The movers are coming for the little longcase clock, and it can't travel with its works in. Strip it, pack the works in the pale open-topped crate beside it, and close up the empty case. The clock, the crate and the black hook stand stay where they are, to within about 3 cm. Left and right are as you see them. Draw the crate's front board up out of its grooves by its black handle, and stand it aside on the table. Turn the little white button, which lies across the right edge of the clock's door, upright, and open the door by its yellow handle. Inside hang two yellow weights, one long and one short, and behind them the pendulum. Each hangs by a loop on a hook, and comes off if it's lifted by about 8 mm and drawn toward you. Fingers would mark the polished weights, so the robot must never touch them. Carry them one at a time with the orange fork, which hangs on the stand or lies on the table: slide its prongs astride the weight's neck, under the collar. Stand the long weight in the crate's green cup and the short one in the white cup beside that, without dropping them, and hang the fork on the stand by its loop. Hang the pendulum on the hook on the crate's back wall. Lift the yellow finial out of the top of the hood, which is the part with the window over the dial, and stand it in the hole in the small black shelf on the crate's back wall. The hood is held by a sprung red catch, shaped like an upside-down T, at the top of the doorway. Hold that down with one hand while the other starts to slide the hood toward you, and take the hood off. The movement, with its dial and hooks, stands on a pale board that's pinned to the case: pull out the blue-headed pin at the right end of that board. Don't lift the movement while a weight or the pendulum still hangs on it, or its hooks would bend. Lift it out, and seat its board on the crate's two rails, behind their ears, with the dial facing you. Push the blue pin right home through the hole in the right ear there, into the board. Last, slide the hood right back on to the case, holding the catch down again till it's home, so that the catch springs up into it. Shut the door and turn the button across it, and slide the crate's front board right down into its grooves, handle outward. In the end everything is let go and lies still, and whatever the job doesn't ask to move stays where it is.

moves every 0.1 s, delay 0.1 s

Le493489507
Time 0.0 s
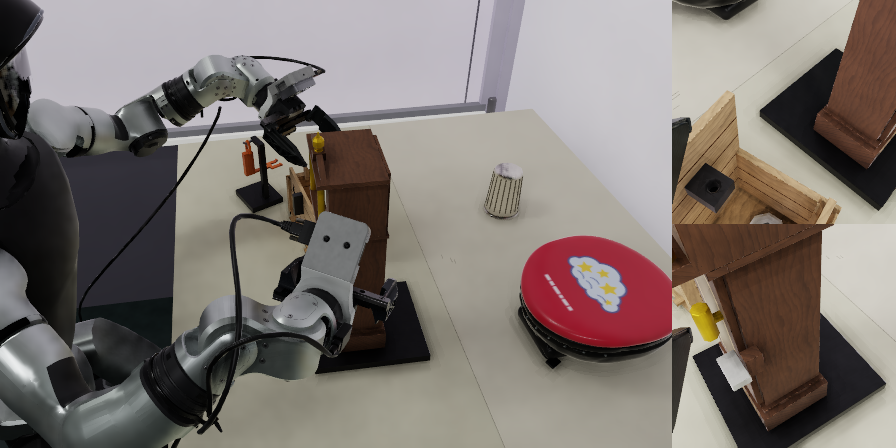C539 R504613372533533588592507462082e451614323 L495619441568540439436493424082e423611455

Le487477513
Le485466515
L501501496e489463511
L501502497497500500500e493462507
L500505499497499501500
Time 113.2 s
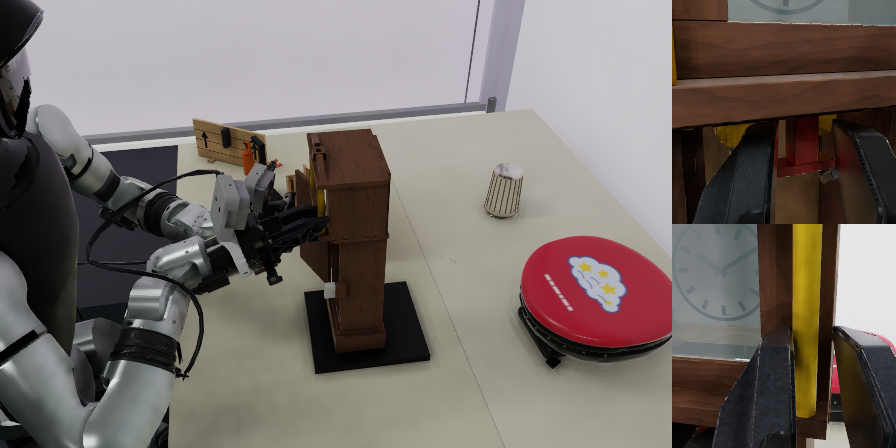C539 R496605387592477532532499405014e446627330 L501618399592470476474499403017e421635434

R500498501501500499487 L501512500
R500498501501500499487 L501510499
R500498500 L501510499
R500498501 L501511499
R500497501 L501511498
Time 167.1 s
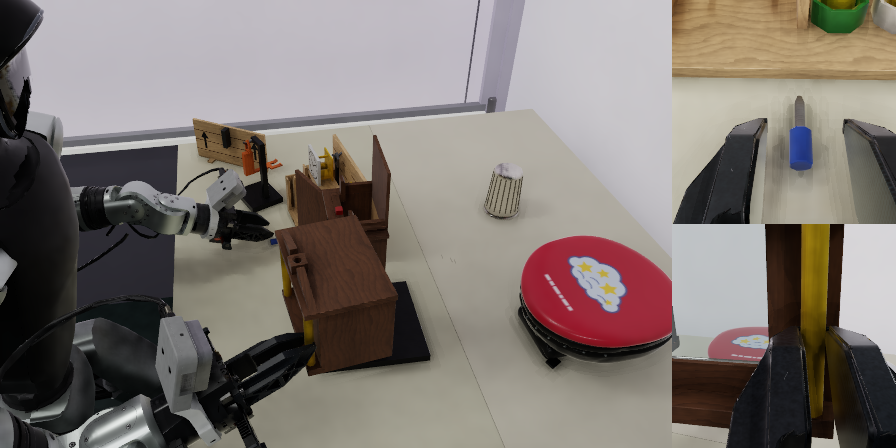C539 R494601336587476544545500411008e428583306 L471660448586543529533499406027e389637432

hold
hold
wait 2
L503507501
L506514502
L508519503
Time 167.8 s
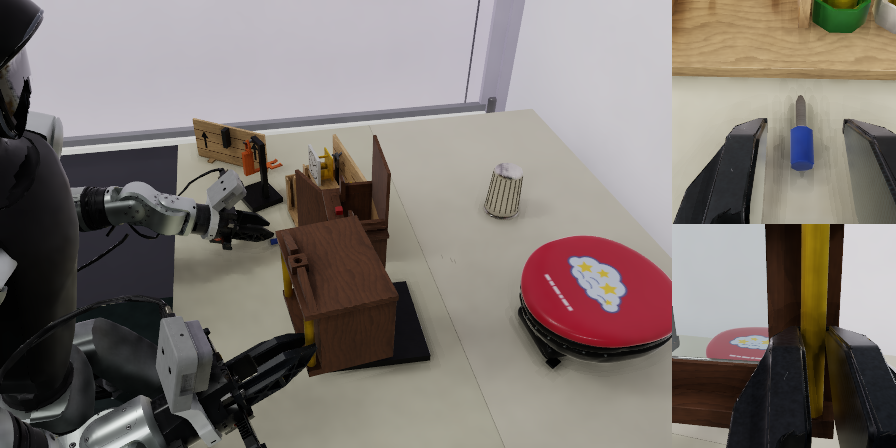C539 R494601336587476544545499411008e428583306 L472662448585543530534498406027e390638431

L509520502
L506513501
L503506500
L501501500501501501473
L502500499501501500473
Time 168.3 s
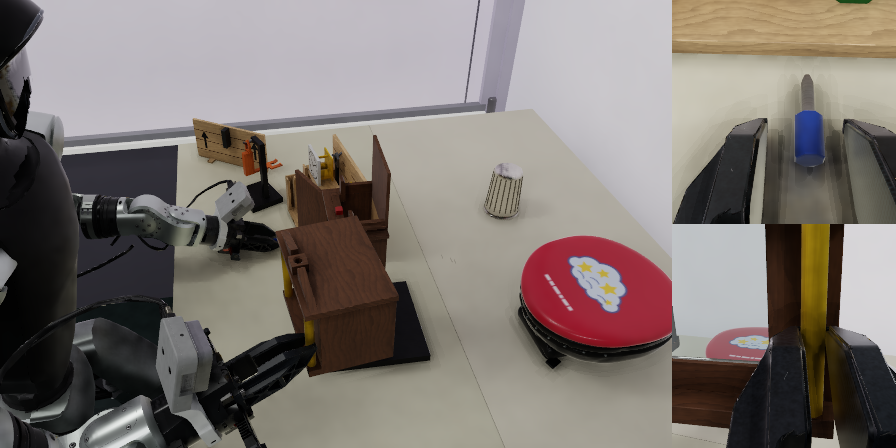C539 R494601336587476544545499411008e428583306 L474667449585543530534498406015e392639431

L502500499501501501486
L502500499501501500492
L501500499501500500492
L501500500501500500492
L501493500
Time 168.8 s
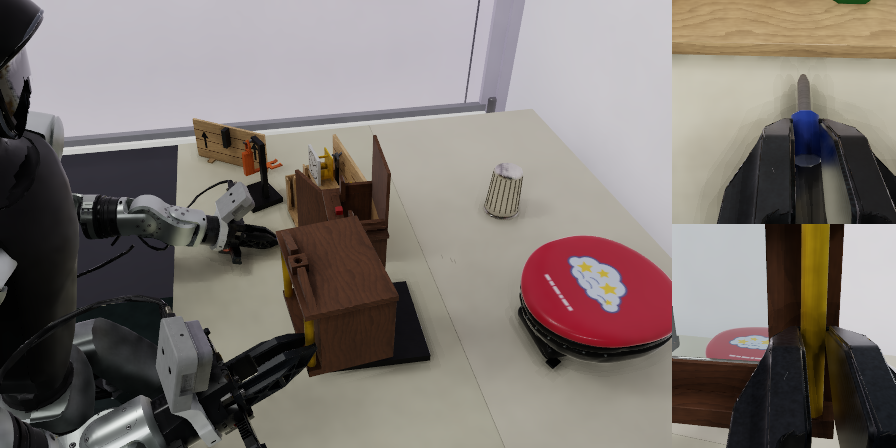C539 R494601336587476544545499411008e428583306 L474667448585543530534498406009e392639431

L501486500
L504475501501501499492
L507470502501501498492
L512464504502501496492
L515460505502500495492
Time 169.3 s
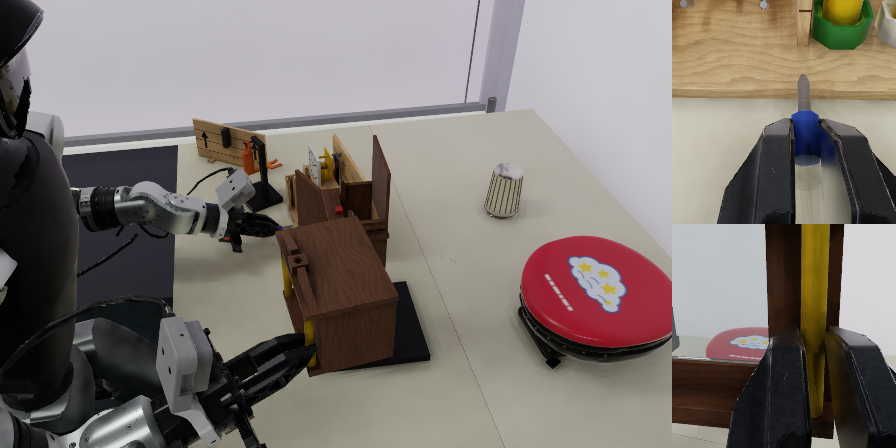C539 R494601336587476544545499411008e428583306 L476658449587541529533499406009e394638433

L515464505502500495492
L513471505502500496491
L510483505
L509491505
L509496504
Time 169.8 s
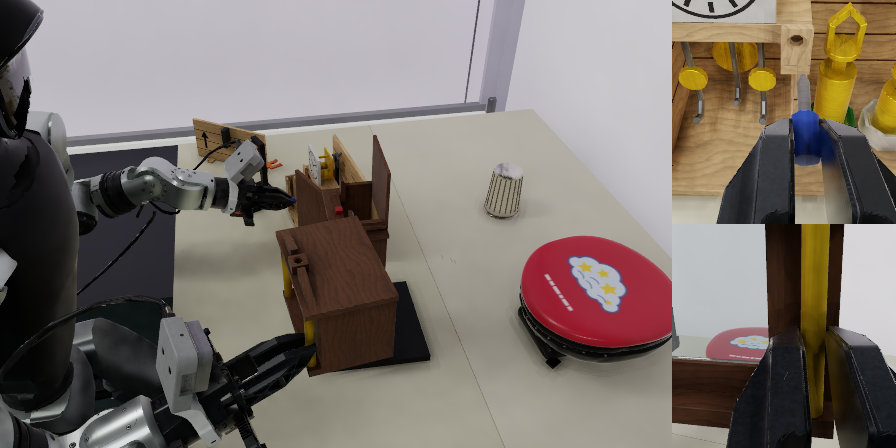C539 R494601336587476544545499411008e428583306 L482646451589535530532498405009e399638436

L508498505
L505499503
L503499503
L502499502
L502499501
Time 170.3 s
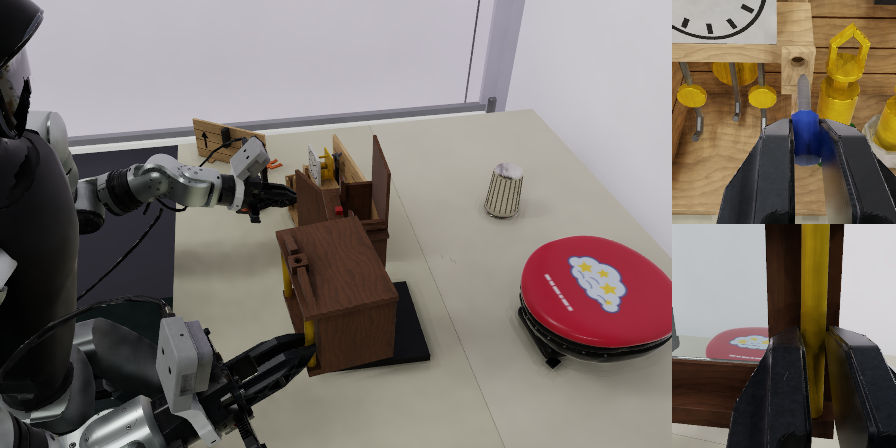C539 R494601336587476544545499411008e428583306 L483646451589535530533499406009e401638436

L501498501
L501498501
L501498501
L502498501
L501498501
L501498501
L502498501
L501498501
L501498501
L501498501
L502498501
L502498501
L501498501
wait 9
L502500501
L504501502
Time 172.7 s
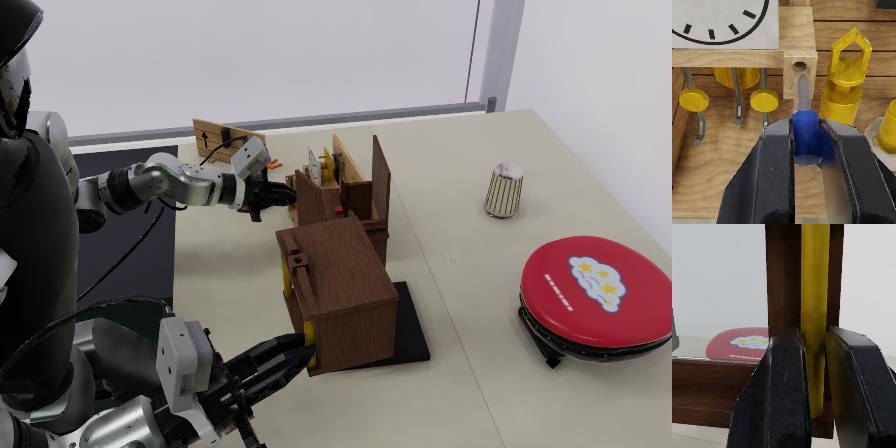C539 R494601336587476544545499411008e428583306 L484646452589535530533499405009e402637437

L504501502
L502502501
L503501501
L506501502
L508501503
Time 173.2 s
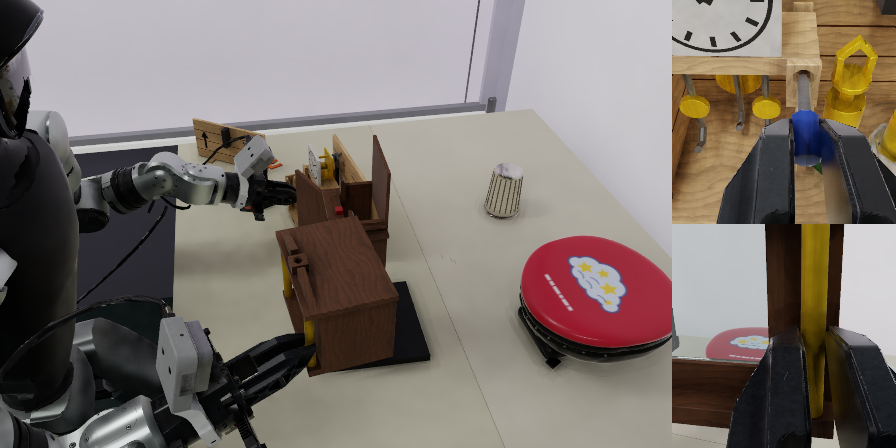C539 R494601336587476544545499411008e428583306 L485646453588535531533499406009e404637437

L509501503
L509500503
L509500503
L506500502
L506500503
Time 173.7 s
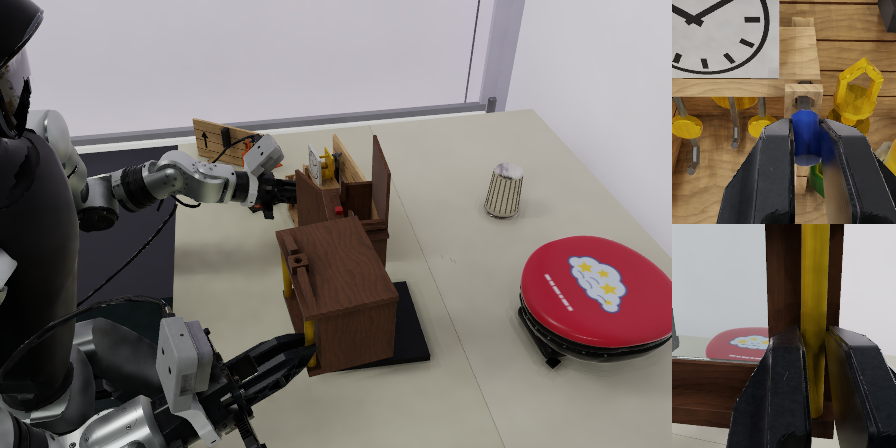C539 R494601336587476544545499411008e428583306 L489646454588536530533499406009e407637437

L507500503
L506500503
L503500502
hold
hold
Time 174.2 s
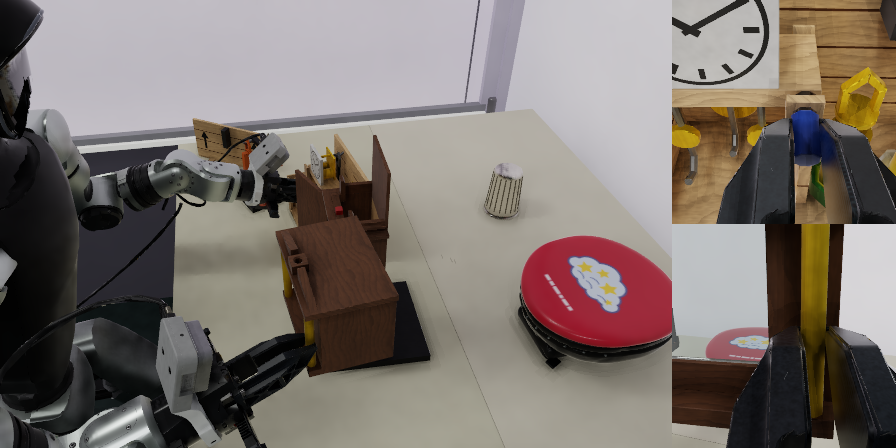C539 R494601336587476544545499411008e427584305 L490646454588535530533499406009e408637438

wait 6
R500500501e498501499
R499502504502499502492e493505496
R497504509503498504492e487511492
R494505516503497504492e483517490
R492505523501496503492e482523490
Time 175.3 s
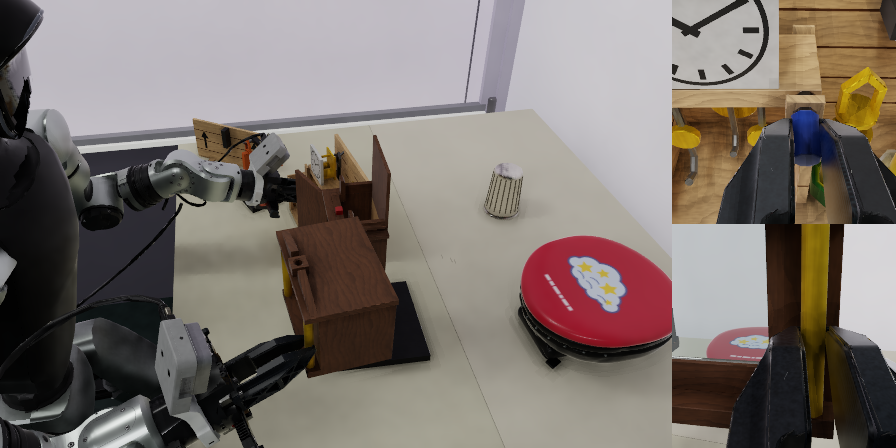C539 R493601337587475542544504410008e424588304 L490646454588535530533499406009e408637438

R491505527499495502492e483527492
R492503528497496501492e485529494
R492498527496497498492e489528497
R494497523495498497492e493524499
R495497517495498497492e496515500
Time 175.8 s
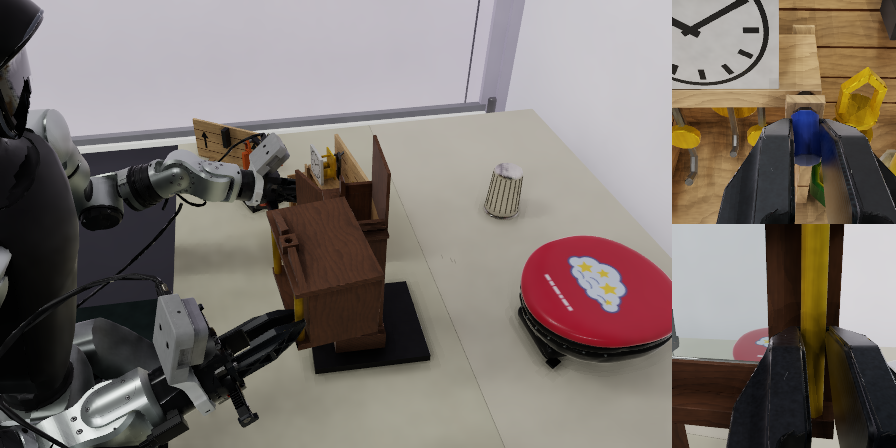C539 R491602345586475544546504411008e418598301 L490646454588535530533499406009e408637438

R497498510496498498492e499506500
R497498506
R498497505
R498497505
R498498504
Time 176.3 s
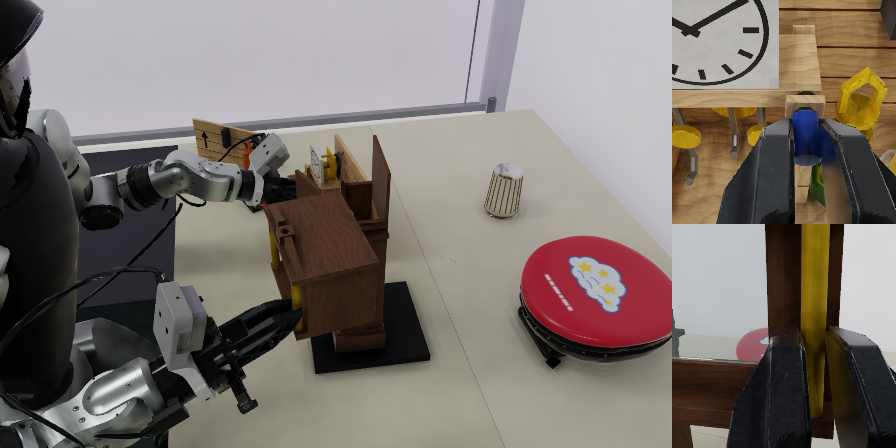C539 R490601347586475545547500412008e417601301 L490646454588535530533499406009e408637438

R498499504
R498499504
R498499504
R498498504
R498498503
R498498503
R499498503
R499498502
R499498502
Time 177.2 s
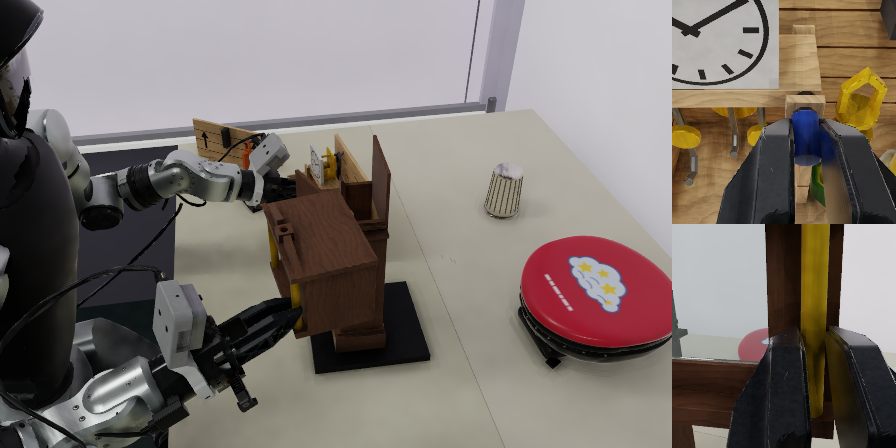C539 R490601347585475546547500412008e417601301 L490646454588535530533499406009e408637438

R499499502
R499498502
R499498502
R499498502
R499499502
R499499502
R499499502
R499499502
R499499502
R499499502
R499499502
R499499501
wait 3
R498499507 L501500500500501500514
R495500515500499500492 L501500500500501500508
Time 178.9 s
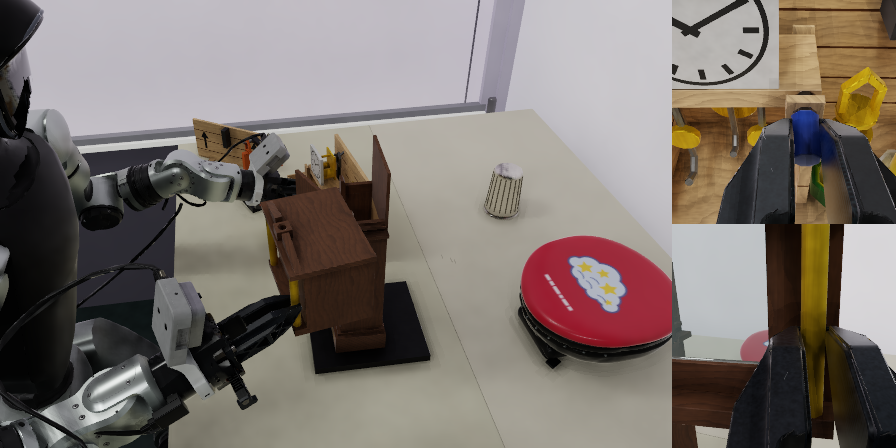C539 R490601348585475546548500412008e418602301 L490646454588536530533499405011e408637438

R492501528500498501492 L493497498500500500506
R489504536500497502492 L485494494
R491505528499497502492 L486493494
R492509526499500503492 L486492491
R494508527499503502492 L484491489499502499500
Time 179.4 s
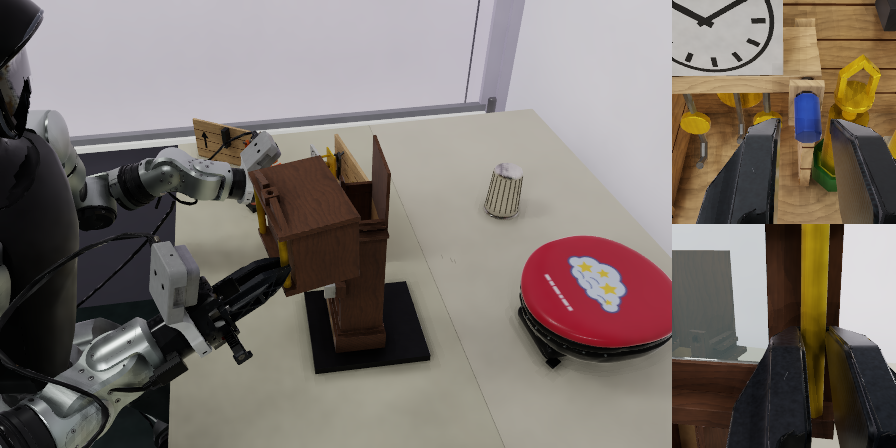C539 R487600360584474548550500413008e424607304 L486644453589535530532500405018e404637438

R492505536499504501492 L483489483500507493500
R492509537497504503492 L487486478501512488500
R492511537496504503492 L491481475502516483500
R492510536496504503492 L494478473502517481500
R493511532496505502492 L494478473502517481500
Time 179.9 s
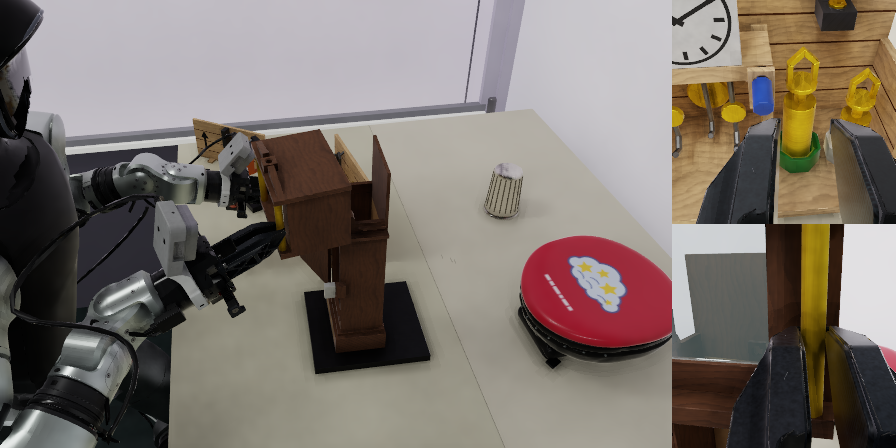C539 R484599376586473543545502411008e435620313 L480640445596521516517497402018e394636437

R494510529496506502492 L493479473502516481500
R496513522497509501492 L493482473502516482500
R498513518497512500492 L494484473502516483500
R500511510496509500492e510507523 L497485470501513485500
R499505506497504499492e507500510 L499487467500510488500
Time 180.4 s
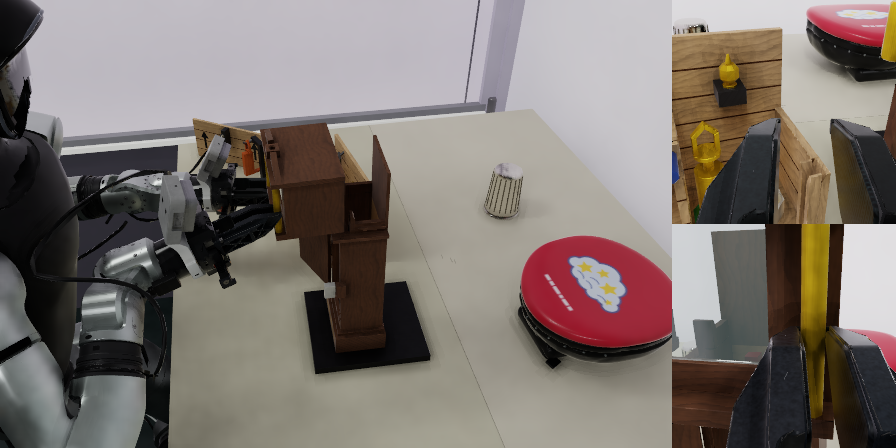C539 R483603385591475532534502406008e443628327 L478632434600495493493498400018e389636435

R499503501 L503490462499508491500
R499502503 L507491459499507492500
R499500502 L508492460498505493500
R499500502 L508494462498504494500
R498499502 L506496466499504495500
